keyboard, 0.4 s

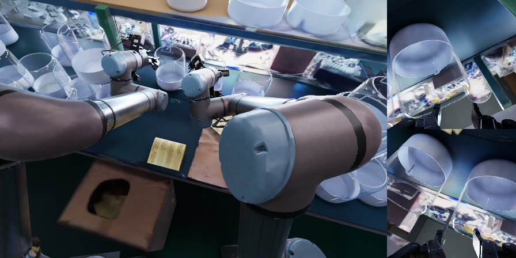R 137 516 662, 39 45 80, -89 39 22, 45. L -170 516 764, 26 44 86, -80 -39 45, 45. Camera 757, 4 83 56, 100 -5 0

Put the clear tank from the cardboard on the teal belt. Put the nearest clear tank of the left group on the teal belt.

esc
